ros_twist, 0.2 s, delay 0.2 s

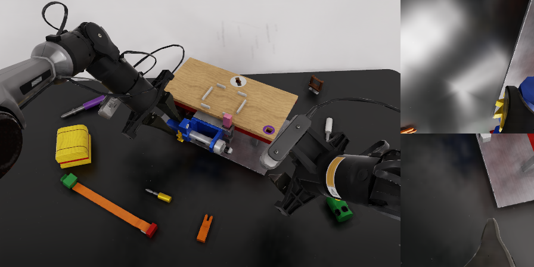R 307 -109 105, 59 31 -75, 69 -68 25, 46. L 436 86 68, -5 -55 -83, 82 -49 28, 21. Camera 14 19 567, 62 2 -78, -1 -100 -3

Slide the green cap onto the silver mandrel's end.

right_twist: {linear: {x: -0.052, y: -0.119, z: -0.041}, angular: {x: -0.07, y: 0.42, z: -0.53}}
right_gripper: {position: 0.048}
left_twist: {linear: {x: 0.000, y: 0.000, z: 0.003}, angular: {x: 0.00, y: 0.00, z: 0.00}}
left_gripper: {position: 0.000}
